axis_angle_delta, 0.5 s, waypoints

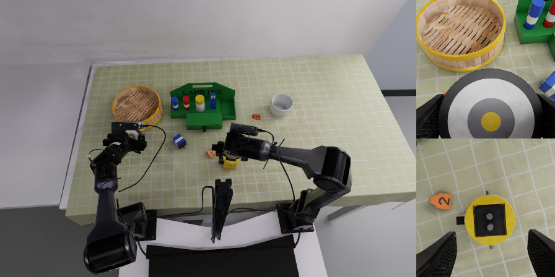R 207 -61 147, 34 -8 -94, -23 -97 0, 62. L 268 304 186, 74 -8 -67, -12 -99 0, 76. Camera -196 48 991, 48 -2 -88, -5 -100 0

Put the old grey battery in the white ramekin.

right position: 0.5 -0.1 -1.1; rotation: -0.87 -0.36 -0.33 0.2; gripper: 1.9
left position: 0.0 0.0 0.0; rotation: -0.37 -0.57 0.74 0.4; gripper: 3.5
